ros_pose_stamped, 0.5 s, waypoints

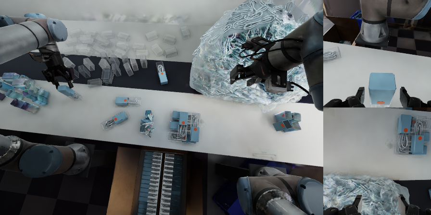R 375 -251 256, 11 14 -98, -1 99 14, 62. L 347 569 118, -70 -13 -70, -20 98 1, 62. Camera 84 -8 754, 30 9 -95, 12 -99 -6
right_pose: {position: {x: 0.3749, y: -0.2511, z: 0.2560}, orientation: {x: 0.001, y: 0.996, z: 0.070, w: 0.056}}
right_gripper: {position: 0.0624}
left_pose: {position: {x: 0.3474, y: 0.5694, z: 0.1177}, orientation: {x: 0.092, y: -0.919, z: 0.035, w: 0.383}}
left_gripper: {position: 0.0624}

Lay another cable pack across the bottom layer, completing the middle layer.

right_pose: {position: {x: 0.3751, y: -0.2511, z: 0.2562}, orientation: {x: 0.001, y: 0.996, z: 0.070, w: 0.056}}
right_gripper: {position: 0.0626}
left_pose: {position: {x: 0.3374, y: 0.5667, z: 0.1087}, orientation: {x: 0.087, y: -0.919, z: 0.037, w: 0.383}}
left_gripper: {position: 0.0285}
